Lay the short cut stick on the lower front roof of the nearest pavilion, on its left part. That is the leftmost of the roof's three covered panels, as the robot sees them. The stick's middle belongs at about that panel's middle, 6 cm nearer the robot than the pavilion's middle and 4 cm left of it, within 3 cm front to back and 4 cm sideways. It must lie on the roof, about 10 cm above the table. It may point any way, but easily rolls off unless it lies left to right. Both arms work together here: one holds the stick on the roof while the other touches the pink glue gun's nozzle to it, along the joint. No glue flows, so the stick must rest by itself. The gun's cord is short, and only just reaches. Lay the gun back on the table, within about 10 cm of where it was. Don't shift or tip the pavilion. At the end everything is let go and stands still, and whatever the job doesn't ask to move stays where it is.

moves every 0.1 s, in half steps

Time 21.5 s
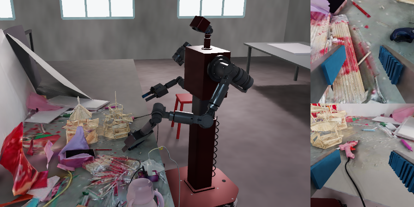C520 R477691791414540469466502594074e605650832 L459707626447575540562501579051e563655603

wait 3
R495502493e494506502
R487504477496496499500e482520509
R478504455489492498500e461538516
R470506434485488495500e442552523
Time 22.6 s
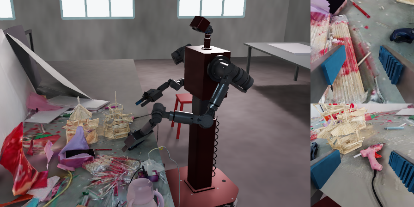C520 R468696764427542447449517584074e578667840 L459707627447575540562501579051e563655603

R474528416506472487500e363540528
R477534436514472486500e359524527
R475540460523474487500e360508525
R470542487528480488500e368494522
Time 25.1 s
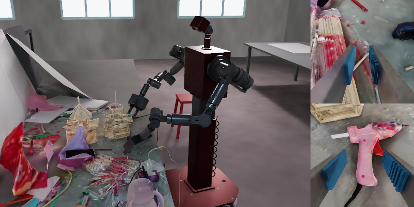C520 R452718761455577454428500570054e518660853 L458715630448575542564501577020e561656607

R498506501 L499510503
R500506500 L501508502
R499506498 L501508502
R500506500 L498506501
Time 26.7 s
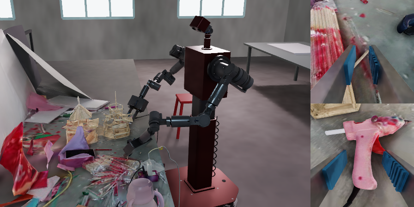C520 R451721762454576454429499570054e517659853 L458720631448575542564501577020e561656608

R500504500 L500504500
hold
hold
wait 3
R502500499 L498502501
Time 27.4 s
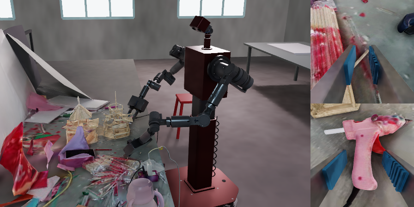C520 R451721762454576454429499570054e517659853 L458721631448575542564501577020e560656608

L498504501
R502500499 L498504501
L496504501
R501502497 L496502501
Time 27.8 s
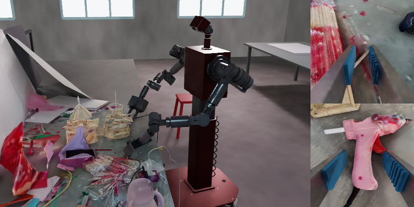C520 R451721762454576454429499570054e517659853 L458722631448575542564501577020e560656609

R500502500 L498504501
R500504500 L500504500
L500504500
R502504499 L500504500
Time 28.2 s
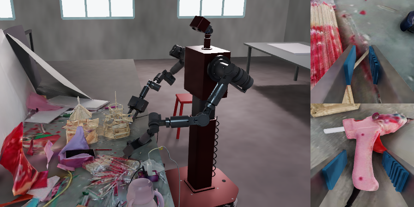C520 R451722762454576454429499570054e517659853 L457722631448575542564501577020e560656609

R502504499 L500504500
hold
hold
hold
L502498499
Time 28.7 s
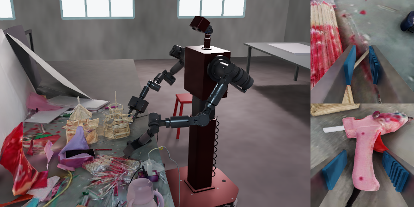C520 R451722762454576454429499570054e517659853 L457722631448574542564501577020e560656609

hold
hold
hold
hold
R500502500 L503500501
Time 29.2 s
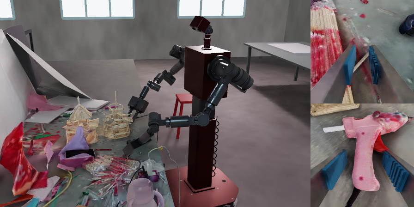C520 R451722762454576454429499570054e517659853 L457722631448574542564501577020e560656609

R500504500 L503500503
L503500503
L501500502
L500502500
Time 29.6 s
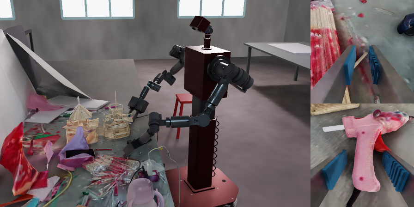C520 R451723762454576454429499570054e518659853 L457722632448574543564501577020e560657609

L500504500
hold
L500502500
L500502500
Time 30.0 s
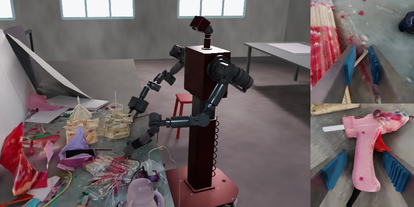C520 R451723762454576454429499570054e518659853 L458723632448574542564501577020e560657609

L500504500
L500500500
L500500500
hold
L502498499
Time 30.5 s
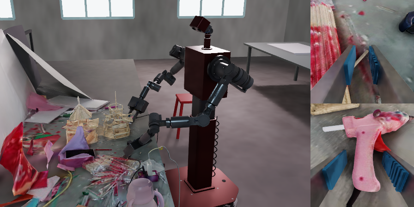C520 R451723762454576454429499570054e518659853 L458723632448574542564501577020e560657609

hold
hold
hold
hold
R500500500500500500460 L503498501500500500493
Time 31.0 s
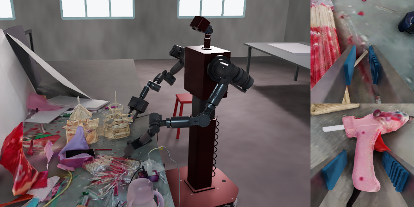C520 R451723762454576454429499570042e518660853 L458723632448574542564501577017e560657609

R500500500500500500460 L503498503500500500493
R500500500500500500469
R500500500500500500474 L503498501500500500495
R500500500500500500474 L503498503500500500495
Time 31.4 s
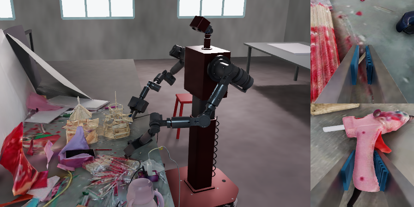C520 R451723762454576454429499570027e518660853 L458723633448574543564501577010e561658609

R500500500500500500474 L503500503
L503500503
L504500505
L504500505
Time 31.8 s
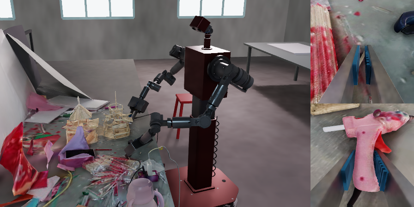C520 R451723762454576454429499570027e518660853 L459723634448574543564501577007e562658609

hold
hold
hold
hold
L499500498500500500492
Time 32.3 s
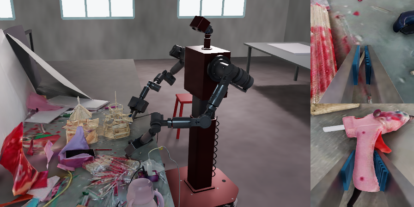C520 R451723762454576454429499570027e518660853 L459723634448574543564501577006e562659609

L500500500500500500492
hold
hold
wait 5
L508500504500494500496
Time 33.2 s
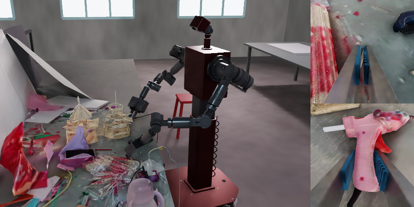C520 R451723762454576454429499570027e518660853 L459722634447574542563501578004e563660610

L515500507502488499496
L522504509500488500496
L520502510500488500496
L519504510499488498496
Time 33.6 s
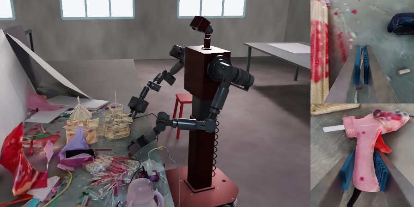C520 R451723762454576454429499570027e518660853 L463722636444574537555500583004e570666611

L513502506499492498496
L513502506500494500496
L513502506500492500496
L510502505500494500496
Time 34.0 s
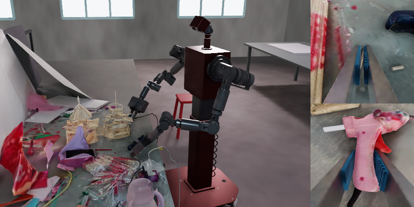C520 R451723762454576454429499570027e518660853 L466723636442574534551500586004e574669612

L505502502500498500514
L503502501500500500512
hold
hold
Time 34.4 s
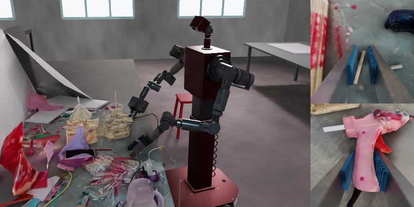C520 R451723762454576454429499570027e518660853 L466723636442574533550501587015e574669612

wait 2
L502500499500512500500
L505498496500526500500
L508498493500522500500
L507500491500514500500
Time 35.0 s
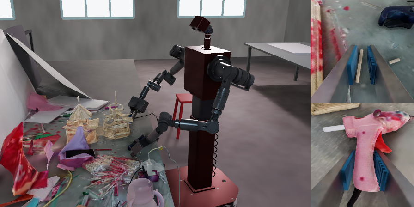C520 R451723762454576454429499570027e518660853 L467722636446574541561501579015e572666608

L506500494500512500500
L506500494500510500500
L504500494500510500500
L504500494500510500500
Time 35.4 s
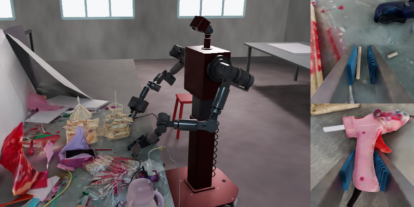C520 R451723762454576454429499570027e518660853 L468723636451574546568500573015e570663606

L504500494502508499500
L502500495
L502500495500504500500
L503500497500506500500
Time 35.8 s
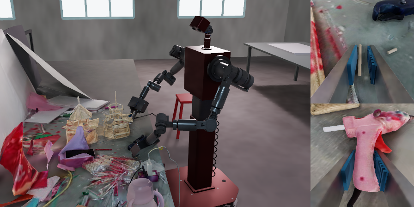C520 R451723762454576454429499570027e518660853 L469723635453573549572500570015e569661605

L503500497499506498500
L503500497499506498500
L502500495500506500500
L503500497500506500500
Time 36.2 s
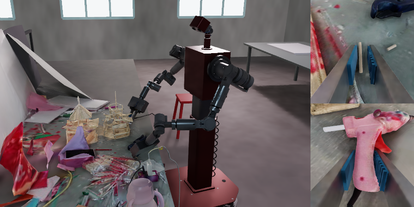C520 R451723762454576454429499570027e518660853 L470723634455574550575500566015e567659604

L505500496
L504500494500506500500
L502500495500506500500
L503498497500506500500
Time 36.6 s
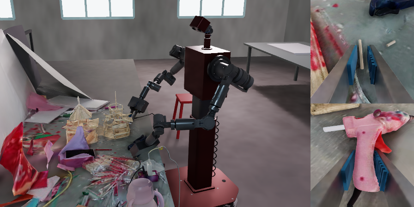C520 R451723762454576454429499570027e518660853 L470723633457574552578500563015e566658604

hold
hold
hold
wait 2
L501500497500496500500
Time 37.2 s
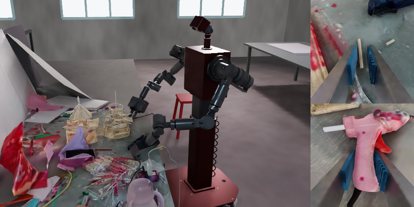C520 R451723762454576454429499570027e518660853 L471722633458574552578500563015e566658603

L501500496500492500500
L502502495500492500500
L502502495500492500500
L502502495500490500500
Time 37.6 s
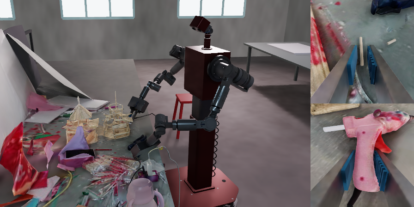C520 R451723762454576454429499570027e518660853 L471723632455574550574500567015e568660603

L502500493500490500500
L502500495500492500500
L501502497
hold
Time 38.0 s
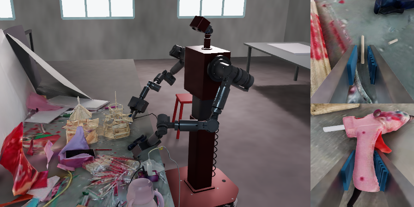C520 R451723762454576454429499570027e518660853 L471723631453574548571500570015e571661603

hold
hold
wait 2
L500500500500500500484
L500500500500500500484
